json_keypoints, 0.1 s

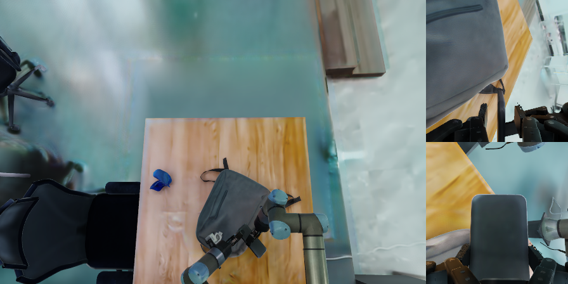R 473 -132 266, -59 31 -74, -49 59 64, 76. L 502 -72 284, 50 -59 -64, 40 -49 77, 38. Camera 548 -8 1710, 27 4 -96, 1 -100 -4
{"right": {"points": [544.0, -168.7, 355.0, 496.4, -160.0, 235.0, 449.1, -103.0, 296.6]}, "left": {"points": [442.6, -1.8, 360.2, 513.9, -86.7, 305.9, 490.5, -58.3, 261.5]}}

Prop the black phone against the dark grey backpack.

{"right": {"points": [544.1, -168.9, 355.0, 486.6, -148.0, 248.1, 459.3, -115.1, 283.7]}, "left": {"points": [444.6, -5.0, 358.0, 508.4, -80.6, 289.4, 500.3, -70.7, 273.8]}}
